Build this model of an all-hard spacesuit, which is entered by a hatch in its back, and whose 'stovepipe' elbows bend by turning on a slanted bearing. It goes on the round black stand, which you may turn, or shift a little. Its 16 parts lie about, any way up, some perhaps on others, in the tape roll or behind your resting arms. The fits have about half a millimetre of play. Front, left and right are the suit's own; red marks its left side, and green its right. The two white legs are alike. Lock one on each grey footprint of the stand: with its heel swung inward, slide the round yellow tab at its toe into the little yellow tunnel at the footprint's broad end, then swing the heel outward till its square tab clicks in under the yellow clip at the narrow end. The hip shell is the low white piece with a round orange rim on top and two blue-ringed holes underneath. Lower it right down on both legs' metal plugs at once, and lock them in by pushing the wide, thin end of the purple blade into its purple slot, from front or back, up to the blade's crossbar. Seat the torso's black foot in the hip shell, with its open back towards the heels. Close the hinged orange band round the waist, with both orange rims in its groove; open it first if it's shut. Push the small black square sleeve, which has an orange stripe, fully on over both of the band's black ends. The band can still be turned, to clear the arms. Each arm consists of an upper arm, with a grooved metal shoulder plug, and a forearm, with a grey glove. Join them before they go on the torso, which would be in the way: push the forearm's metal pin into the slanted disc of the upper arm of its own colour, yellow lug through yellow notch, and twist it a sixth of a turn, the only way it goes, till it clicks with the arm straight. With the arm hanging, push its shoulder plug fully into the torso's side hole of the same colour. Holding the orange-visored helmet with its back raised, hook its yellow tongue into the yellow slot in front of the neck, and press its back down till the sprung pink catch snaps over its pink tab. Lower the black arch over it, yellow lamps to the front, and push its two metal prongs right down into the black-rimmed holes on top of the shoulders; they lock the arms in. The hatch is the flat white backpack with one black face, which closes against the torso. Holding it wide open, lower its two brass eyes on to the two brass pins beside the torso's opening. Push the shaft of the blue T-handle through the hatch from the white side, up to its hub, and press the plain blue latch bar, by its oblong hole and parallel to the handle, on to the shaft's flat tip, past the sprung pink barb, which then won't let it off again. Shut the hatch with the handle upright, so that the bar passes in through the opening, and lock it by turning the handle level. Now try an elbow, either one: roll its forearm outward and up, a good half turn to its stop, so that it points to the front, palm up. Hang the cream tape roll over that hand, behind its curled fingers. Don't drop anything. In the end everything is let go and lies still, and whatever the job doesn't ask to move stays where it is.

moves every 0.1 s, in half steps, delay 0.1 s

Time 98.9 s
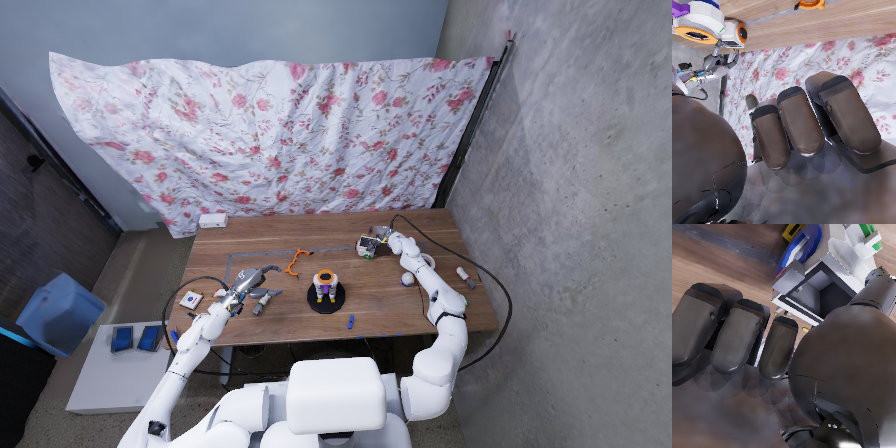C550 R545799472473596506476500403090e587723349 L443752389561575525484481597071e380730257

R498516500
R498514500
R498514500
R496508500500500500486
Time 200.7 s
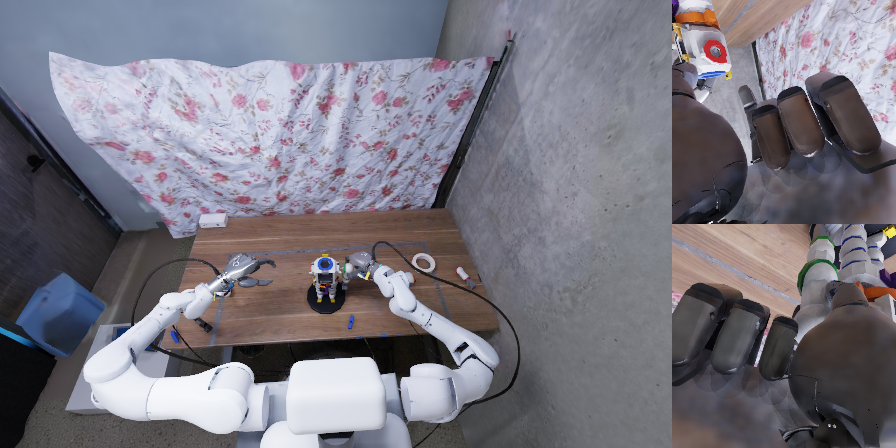C550 R514766410472595510499510400028e608738316 L438743394557578528517456588042e371685290

R500498500502500496490
R502498500503500490490
R498498500500498494490
R494498500
R494500500
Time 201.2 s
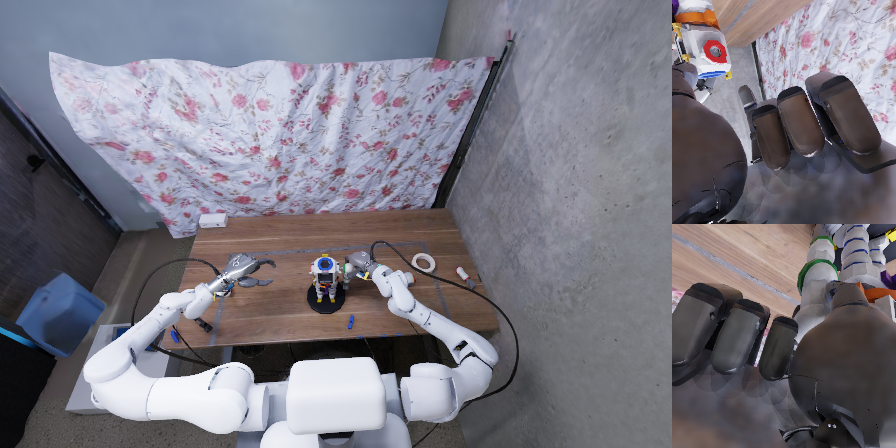C550 R513766410475596510500511401028e608738317 L438743394557578528517456588042e371685290

R494500502
R490500499
R488500501
R486500499
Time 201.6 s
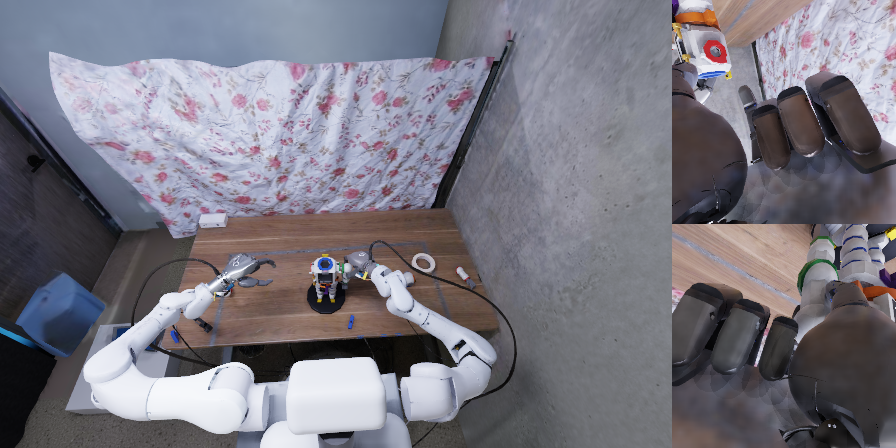C550 R512766410475596510500511401028e607738318 L438743394557578528517456588042e371685290

R486500499
R500500500
R500500500
hold
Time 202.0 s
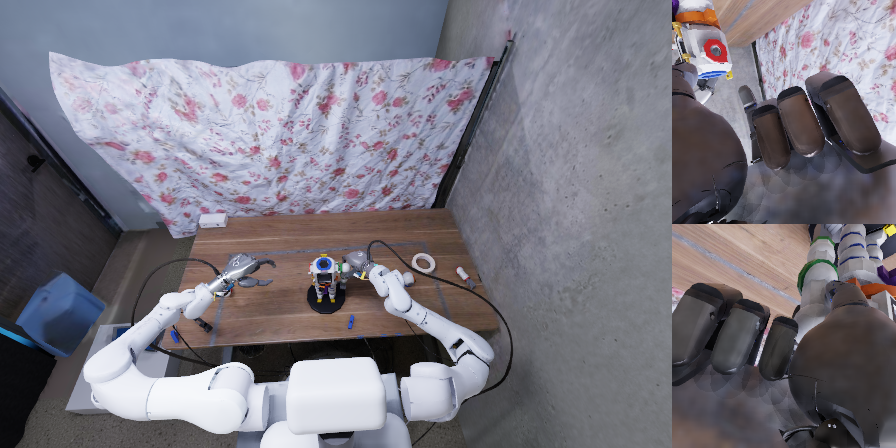C550 R511766410475596510500511401028e606739319 L438743394557578528517456588042e371685290

hold
hold
hold
R498498502
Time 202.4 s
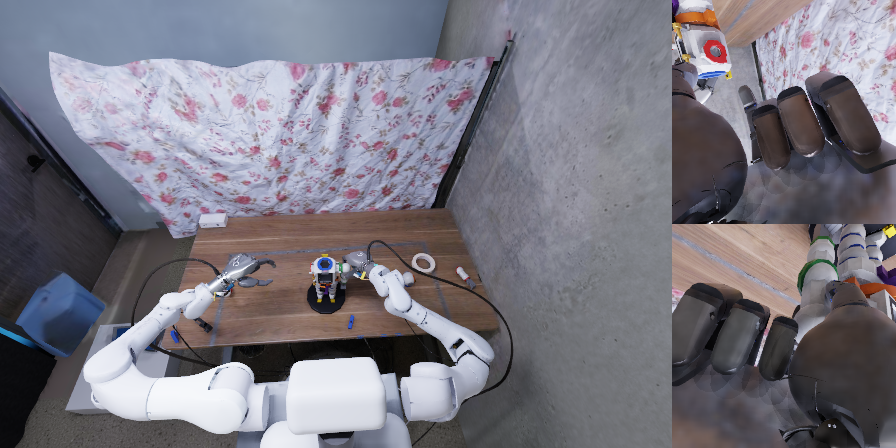C550 R511766410475596510500511401028e606739319 L438743394557578528517456588042e371685290

R494498502
R492500499
R492500499500502498490
R492500499
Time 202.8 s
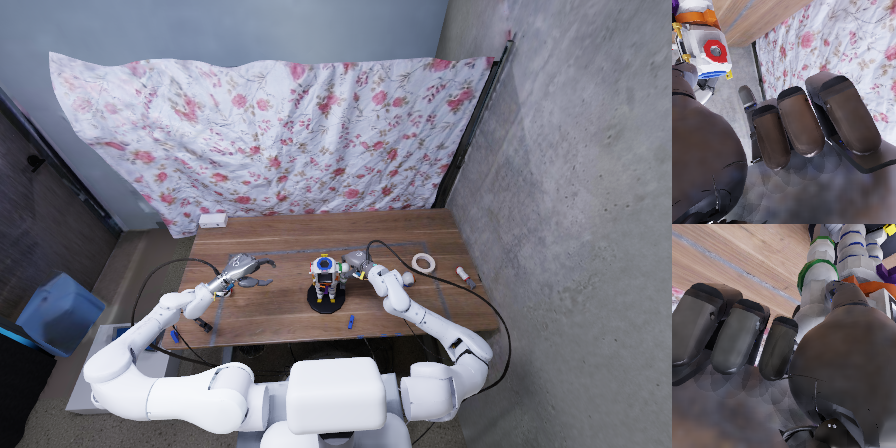C550 R510766411476596511499511401028e605739320 L438743394557578528517456588042e371685290

R488500497
R492500497
R500500500
hold
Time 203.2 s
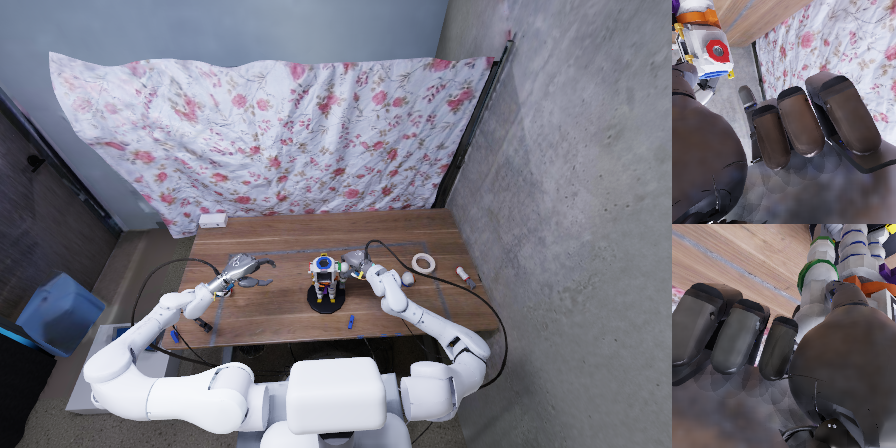C550 R509766411476597511499511401028e604739321 L438743394557578528517456588042e371685290

R502500500
hold
hold
hold
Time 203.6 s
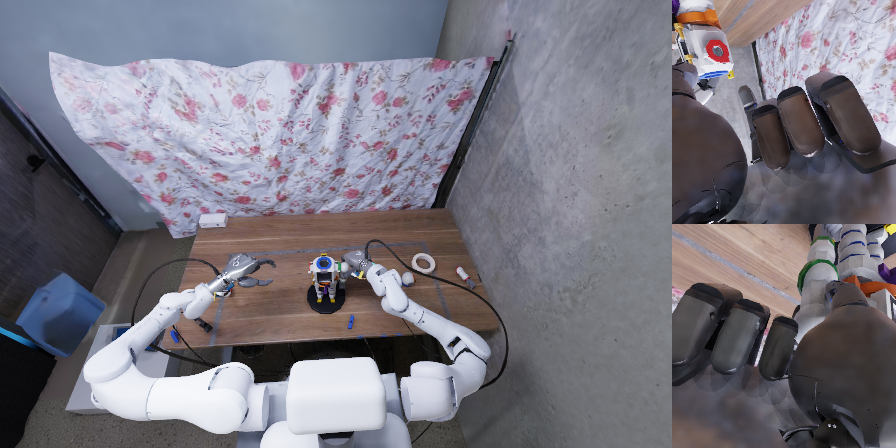C550 R510766411476597511499511401028e605739321 L438743394557578528517456588042e371685290

R500500500500500500514
R500500498500500500507
R504500498500500500519
R508500497500500500515
R506502496500500500507
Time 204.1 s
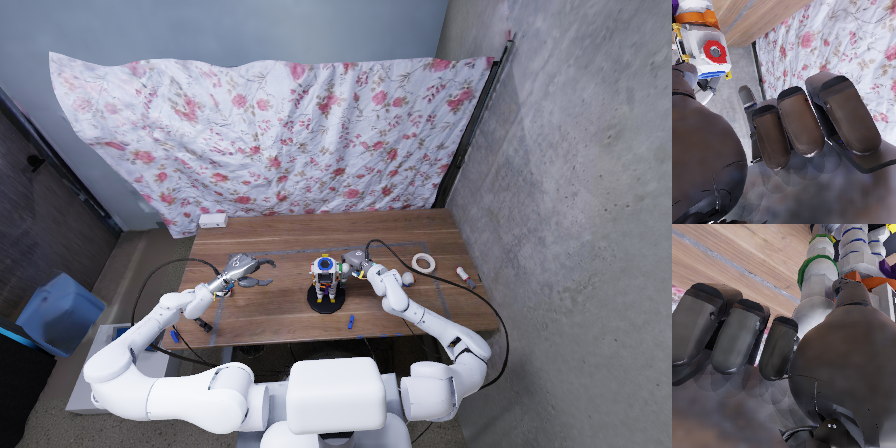C550 R510765411476596511499511401043e605739321 L438743394557578528517456588042e371685290

R502502496
R498504496
R498504496
R498504496
R498504496
R498502496
R500502498
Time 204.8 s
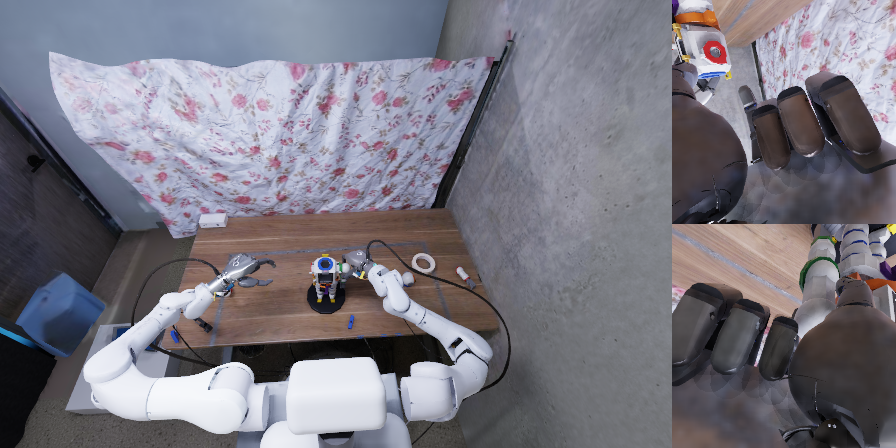C550 R511765411476596511499511401044e606739320 L438743394557578528517456588042e371685291

hold
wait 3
R518482499 L475514510497504514500
R538464497 L453530519496508528500
R556452502506502502500 L438528530496508534500
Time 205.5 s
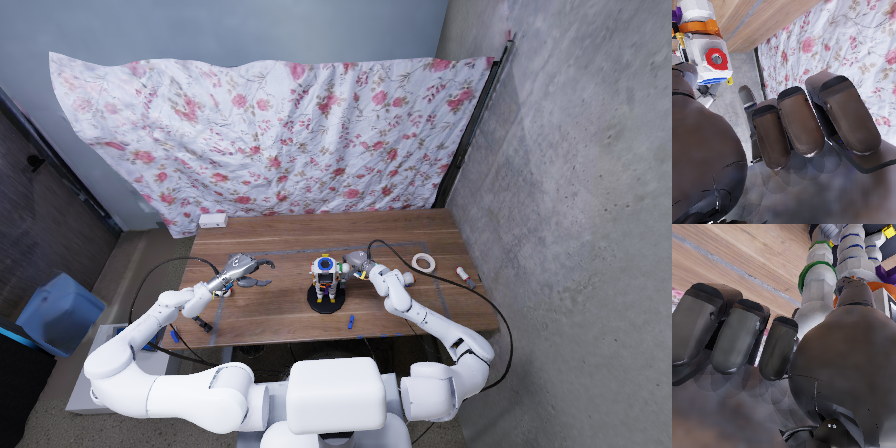C550 R514763410476596510499510401044e608737318 L433746395550583525524459588042e371682294

R562452502510504505500 L438522530494508534500
R550466501508504505500 L454514523496506526500e503494520
R548480501511504509500 L454516523497502522500e501506512
R554490502515504513500 L446518528497498522500
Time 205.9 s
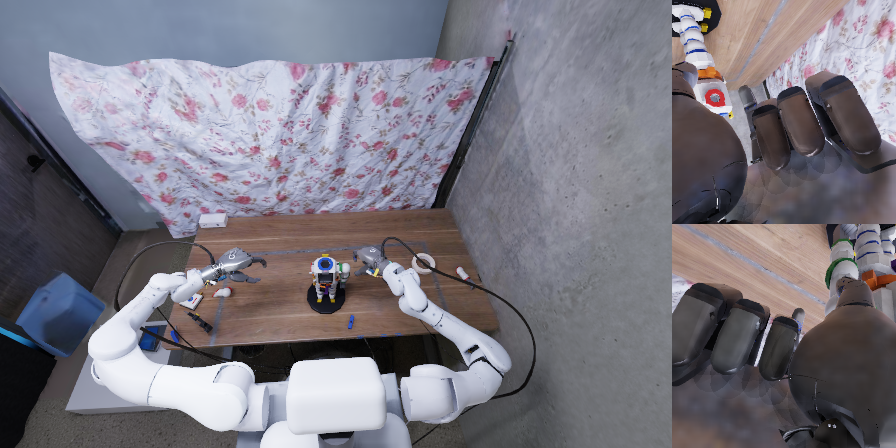C550 R524754410469593519497519402044e616732307 L421751400532593519534470589042e373676302

R560498502513506513500 L442520532496500526500
R562504502511506513500 L444528528496498524500
R562504502513506513500 L442536524497496522500e505502518
R562506502513506515500 L440542522497494522500e503508516
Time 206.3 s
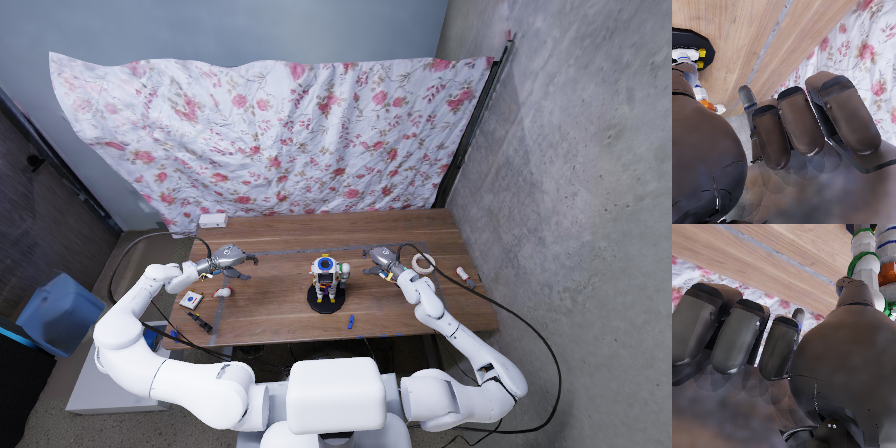C550 R533753411462588528493528404044e619733295 L411757405517597517538477590042e374675305

R542508501505504510500 L465522518499496514500
R542508503505506510500 L465526514499494514500
R546498505513504513500 L453536515499492518500
R556502504513506515500 L445546514497490520500
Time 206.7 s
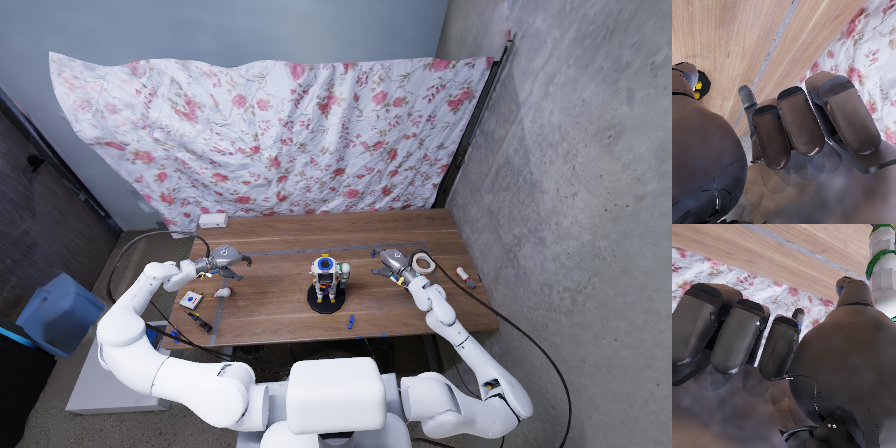C550 R541752412454582536488534407044e618736284 L402763408505598517535482592042e374676307

R542506503507506509500 L465532508497494512500
R534506502507504509500 L466532504497494512500
R534500502509502511500 L454544505499490518500
R544504505509504513500 L446552504499486522500e493518483
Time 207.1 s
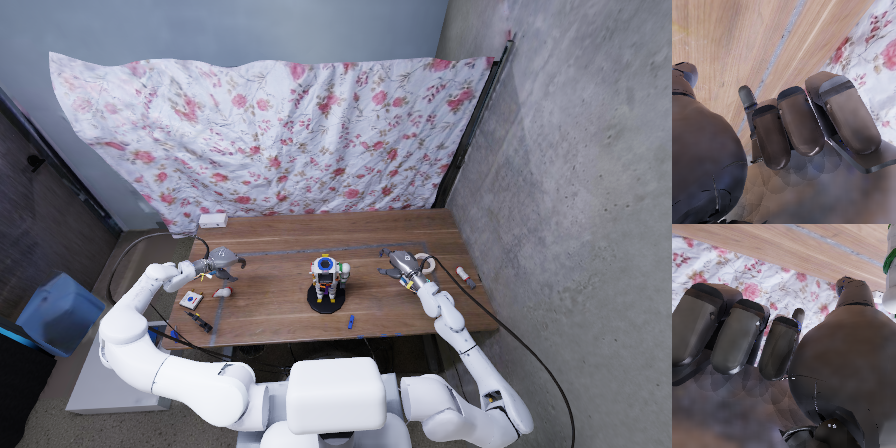C550 R548752412449575542484540410044e617738277 L393771410493599516531487594042e374677307

R530502504505504508500 L470532498499492512500e493516485
R514504501 L474528502501490512500
L460538505501486520500
L460542497501486518500
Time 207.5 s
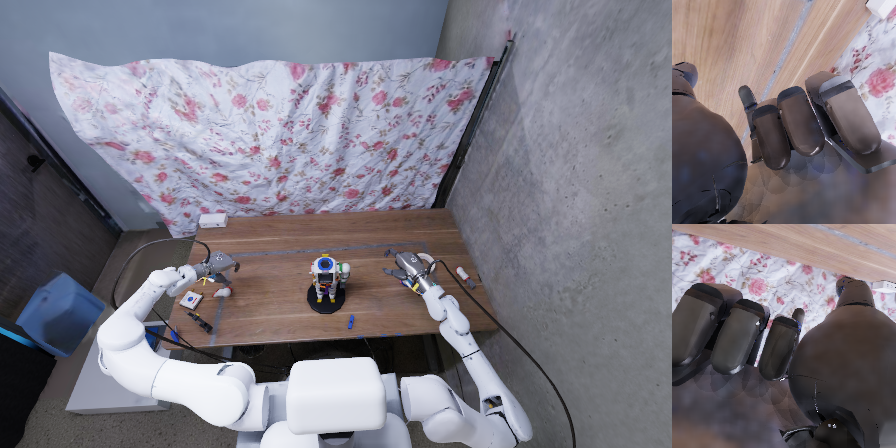C550 R551753413448573545481541411044e616740274 L384780410479597514524491597042e373679304

L462542495503484520500
L458548495504482524500
L476532494503488516500
L478536495503488516500
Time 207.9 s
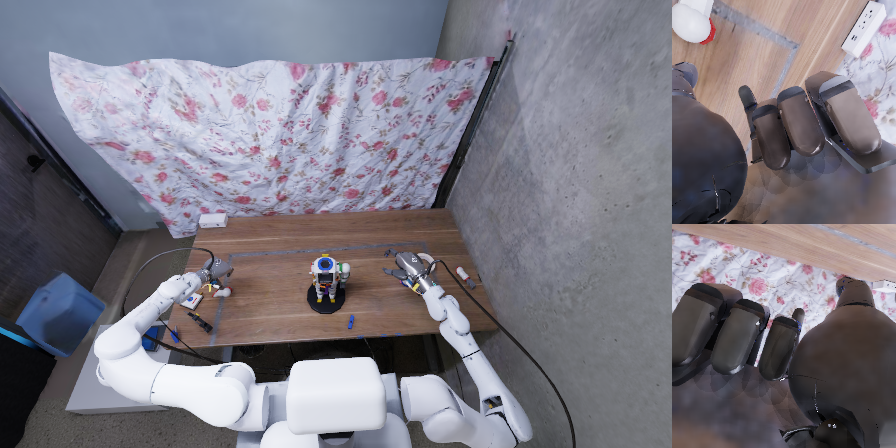C550 R551753413448572545481541411044e616740274 L376788409464592512514492599042e372682300

L470542498505486520500
L477548490503488518500
L487546489501492512500e500520506
L492538493499496508500e501518510
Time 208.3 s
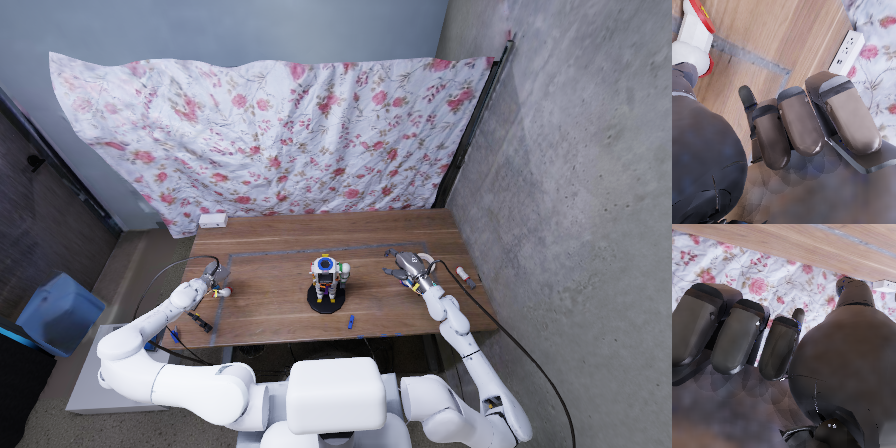C550 R551753413448572545481541411044e616740274 L370796409451586512506490599042e372685300

L494530498500498504500
L494522502502498504500
L492518503
L496516502500498504500
